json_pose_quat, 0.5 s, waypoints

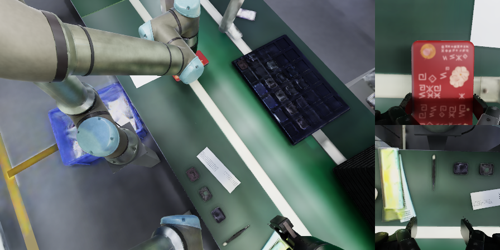R 300 -260 225, 0 0 -100, 0 100 0, 66. L 429 405 52, 0 0 -100, -2 100 0, 83. Camera 175 11 765, 14 22 -96, 84 -54 0
{"right": {"position": [0.300, -0.260, 0.225], "rotation": [0.000, -0.002, -1.000, 0.000], "gripper": 0.066}, "left": {"position": [0.429, 0.405, 0.052], "rotation": [0.001, -0.012, 1.000, 0.000], "gripper": 0.083}}

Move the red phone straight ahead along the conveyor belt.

{"left": {"position": [0.555, 0.398, 0.025], "rotation": [-0.001, -0.012, 1.000, 0.000], "gripper": 0.042}}
